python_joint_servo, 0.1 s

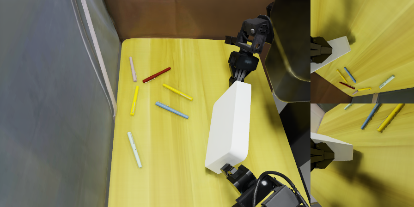R joints 63 -20 22 -154 -110 -10 -60, 95 -54 133, 21 54 -81, -96 -5 -28, 0. L joints 51 37 30 -126 147 53 53, 175 237 135, 20 -65 -73, 59 -52 62, 0. Camera 384 476 854, -1 -55 -84, -100 3 0
right.servo_j([1.091, -0.347, 0.378, -2.686, -1.920, -0.181, -1.046])
right.gripper.move(0.000)
left.servo_j([0.898, 0.650, 0.517, -2.193, 2.569, 0.927, 0.928])
left.gripper.move(0.000)

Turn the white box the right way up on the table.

right.servo_j([1.080, -0.333, 0.384, -2.690, -1.963, -0.190, -1.073])
left.servo_j([0.919, 0.668, 0.508, -2.196, 2.627, 0.900, 0.956])
